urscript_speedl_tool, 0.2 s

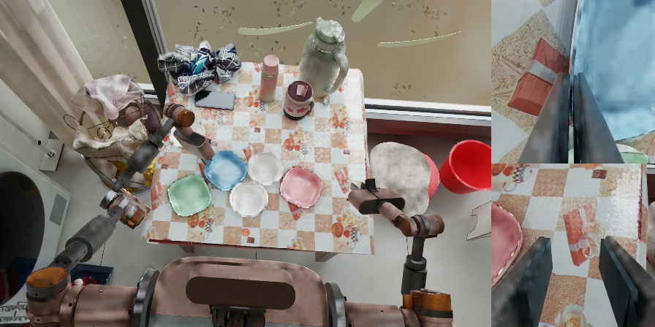R 396 1173 403, -16 75 64, 99 12 11, 29. L -126 1269 531, 32 92 -22, 75 -39 -54, 2. Camera 1299, 1 92 38, 100 -1 0

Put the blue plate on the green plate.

speedl(in_tool([0.078, -0.070, 0.067, 0.51, -1.14, -0.02]), a=5) # right
rq_move(162) # right
speedl(in_tool([-0.020, 0.017, -0.063, 0.02, -0.06, 0.03]), a=5) # left
rq_move(255) # left
